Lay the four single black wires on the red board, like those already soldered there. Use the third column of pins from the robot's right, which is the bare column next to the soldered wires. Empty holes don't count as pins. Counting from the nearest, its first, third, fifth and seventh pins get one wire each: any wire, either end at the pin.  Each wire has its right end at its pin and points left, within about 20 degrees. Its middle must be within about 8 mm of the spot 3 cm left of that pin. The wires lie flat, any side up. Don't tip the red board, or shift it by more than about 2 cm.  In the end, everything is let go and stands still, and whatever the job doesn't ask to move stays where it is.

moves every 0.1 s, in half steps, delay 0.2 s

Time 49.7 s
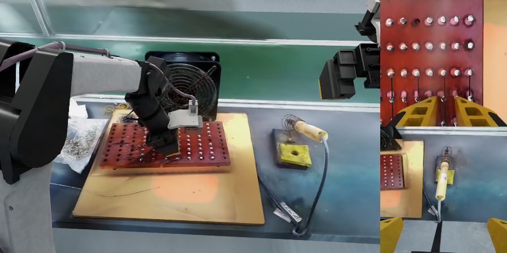C545 R569569336501589545600499500093 L493631357540592499503498400019

hold
L499510498498500501500
L498518497497500502500
L498518497495500504482
L496518495494500502482
L497518492494500502500
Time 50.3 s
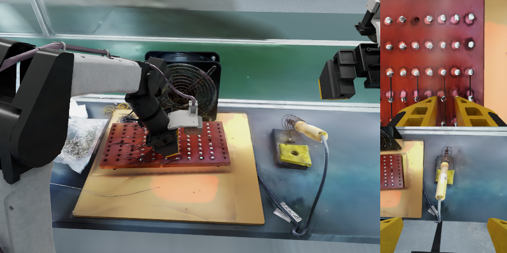C545 R569569336501589545600499500093 L492631357539592500503499400012

L497518492494500502500
L500456500510500497500
L503394508527500490500
L512358516533500488500
L523332525538502484500
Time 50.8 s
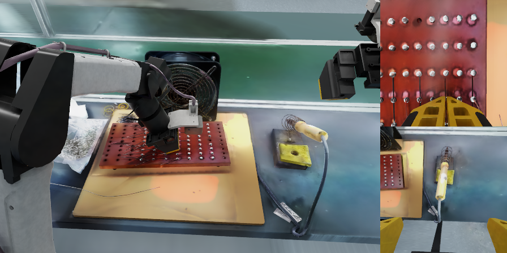C545 R569569336501589545600499500093 L492631358540592501503499400000

L525410524517502493500
L522494516494502502500
L512554496484502505500
L505582486482502506500
